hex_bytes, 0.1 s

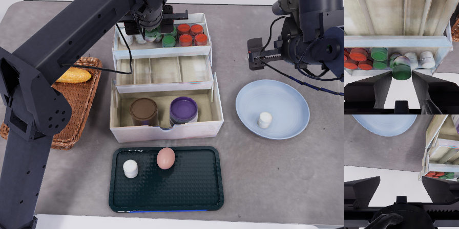R 217 485 490, -16 71 69, -98 -1 -21, 87. L -56 504 587, -5 83 56, -100 -1 -7, 32. Camera 715, 0 83 56, 100 0 0

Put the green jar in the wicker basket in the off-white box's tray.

8008008008008008000078227F98437EA82F803C8B
